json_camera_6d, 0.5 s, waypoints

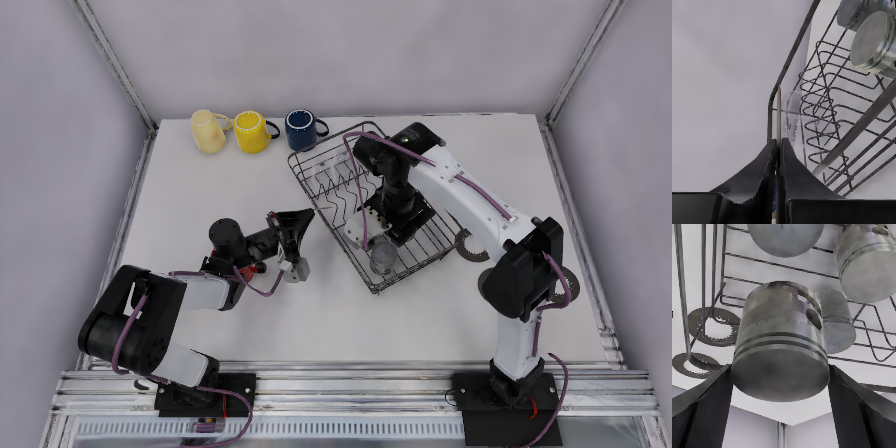R 139 -13 887, 2 50 87, -69 -61 37, 59. L -54 -19 913, 91 -37 19, 17 76 62, 2. Camera 954, -3 -51 -86
{"right": {"position": [0.139, -0.013, 0.887], "rotation": [-0.719, 0.611, -0.332, -0.695, -0.614, 0.374], "gripper": 0.059}, "left": {"position": [-0.054, -0.019, 0.913], "rotation": [0.375, 0.534, -0.758, 0.175, 0.762, 0.623], "gripper": 0.002}}

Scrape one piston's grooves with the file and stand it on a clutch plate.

{"right": {"position": [0.183, -0.017, 0.887], "rotation": [-0.968, 0.228, -0.101, -0.247, -0.823, 0.512], "gripper": 0.018}, "left": {"position": [-0.129, -0.051, 0.936], "rotation": [0.547, 0.437, -0.714, 0.249, 0.730, 0.637], "gripper": 0.000}}
